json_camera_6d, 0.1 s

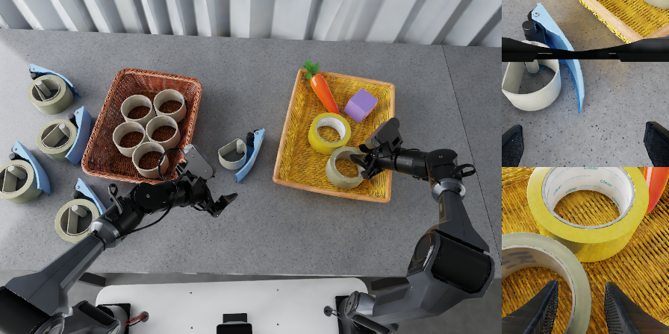R 283 -37 909, -53 -16 83, 69 -65 32, 34. L -77 36 827, 57 -16 81, 64 70 -32, 94. Camera 868, 4 -40 -92
{"right": {"position": [0.283, -0.037, 0.909], "rotation": [-0.489, -0.742, -0.458, 0.690, -0.650, 0.317], "gripper": 0.034}, "left": {"position": [-0.077, 0.036, 0.827], "rotation": [0.515, -0.695, -0.502, 0.639, 0.702, -0.315], "gripper": 0.094}}

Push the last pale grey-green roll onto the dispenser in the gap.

{"right": {"position": [0.282, -0.037, 0.909], "rotation": [-0.489, -0.742, -0.459, 0.690, -0.650, 0.317], "gripper": 0.006}, "left": {"position": [-0.077, 0.036, 0.827], "rotation": [0.518, -0.693, -0.502, 0.638, 0.704, -0.313], "gripper": 0.053}}
